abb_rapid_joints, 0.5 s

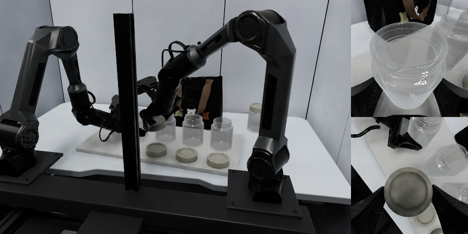R joints 61 95 -54 -25 29 19, 228 1 137, 39 34 -85, 81 -57 14, 72. L joints -15 121 -35 34 -53 -5, 360 103 45, 60 -65 -47, -72 -69 3, 74. Camera -576 -188 487, 92 14 -38, 16 -99 1
T_ROB_R: MoveAbsJ [60.6,95.2,-54.1,-24.7,29.1,19.3], vmax, fine, tool0;
T_ROB_R: g_MoveTo 71.8;
T_ROB_L: MoveAbsJ [-14.7,120.5,-35.2,33.7,-53.4,-5.4], vmax, fine, tool0;
T_ROB_L: g_MoveTo 74.4;

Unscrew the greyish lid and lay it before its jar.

T_ROB_R: MoveAbsJ [61.8,101.0,-53.4,-33.9,23.9,42.9], vmax, fine, tool0;
T_ROB_R: g_MoveTo 59.1;
T_ROB_L: MoveAbsJ [-15.1,122.4,-35.5,33.1,-56.5,-3.3], vmax, fine, tool0;
T_ROB_L: g_MoveTo 62.1;
